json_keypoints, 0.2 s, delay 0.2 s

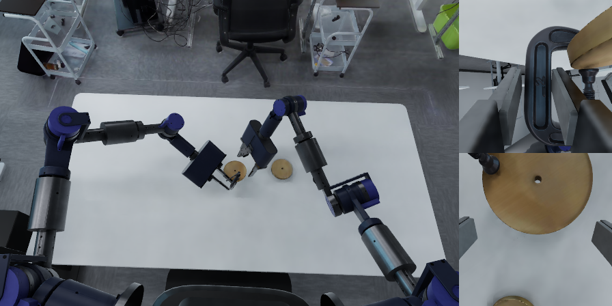R 516 -40 117, -26 31 -92, 88 46 -9, 90. L 429 23 114, -43 -76 -49, 83 -54 11, 23. Camera 17 15 1236, 44 1 -90, 5 -100 1
{"right": {"points": [546.5, -76.9, 226.8, 467.0, -65.1, 122.1, 564.3, -14.9, 111.7]}, "left": {"points": [480.9, 113.6, 172.9, 447.1, 11.2, 116.0, 411.6, 34.5, 111.3]}}

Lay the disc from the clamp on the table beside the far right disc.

{"right": {"points": [545.7, -73.9, 215.9, 465.7, -62.2, 111.6, 563.0, -12.1, 100.6]}, "left": {"points": [478.8, 113.0, 172.1, 435.1, 16.8, 114.4, 418.5, 27.7, 112.2]}}
